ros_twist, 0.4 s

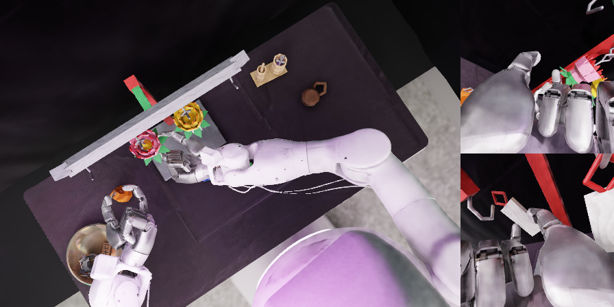R 575 111 174, 92 23 33, 15 -96 25, 22, tips -49 -78 194, -47 -110 195, -27 -77 97, -7 -80 91, 11 -88 81. L 501 252 292, 97 -10 21, -10 -99 0, 34, tips -50 74 194, -49 116 194, -27 77 97, -6 80 92, 12 87 83. Camera 379 24 1045, 6 -5 -100, -58 -81 0

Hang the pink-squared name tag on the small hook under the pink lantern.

right_twist: {linear: {x: -0.020, y: 0.005, z: -0.001}, angular: {x: 0.00, y: 0.00, z: 0.00}}
right_gripper: {position: 0.003}
right_thumb: {thumb_x: 0.000, thumb_y: 0.000, thumb_z: 0.000}
right_index: {index_x: 0.000, index_y: 0.000, index_z: 0.000}
right_middle: {middle_x: 0.000, middle_y: 0.000, middle_z: 0.000}
right_ring: {ring_x: 0.000, ring_y: 0.000, ring_z: 0.000}
right_little: {little_x: 0.000, little_y: 0.000, little_z: 0.000}
left_twist: {linear: {x: 0.000, y: 0.000, z: 0.000}, angular: {x: 0.00, y: 0.00, z: 0.00}}
left_gripper: {position: 0.036}
left_thumb: {thumb_x: 0.000, thumb_y: 0.000, thumb_z: 0.000}
left_index: {index_x: 0.000, index_y: 0.000, index_z: 0.000}
left_middle: {middle_x: 0.000, middle_y: 0.000, middle_z: 0.000}
left_ring: {ring_x: 0.000, ring_y: 0.000, ring_z: 0.000}
left_little: {little_x: 0.000, little_y: 0.000, little_z: 0.000}
